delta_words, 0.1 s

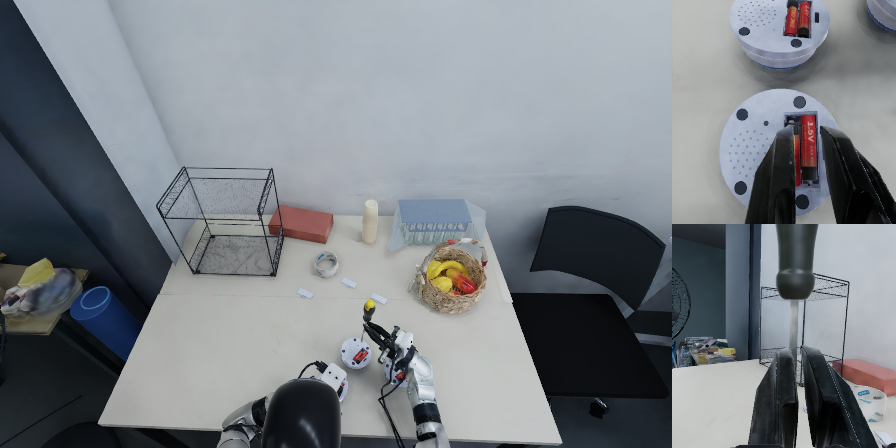R 59 814 419, -76 -40 51, 57 -2 82, 4. L -17 932 314, 40 70 59, 80 5 -60, 14. Camera 1000, -2 72 70, 100 3 0

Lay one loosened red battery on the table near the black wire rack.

R right 0 tipaway 0 close 4 L left 6 down 6 away 6 tipright 6 close 1
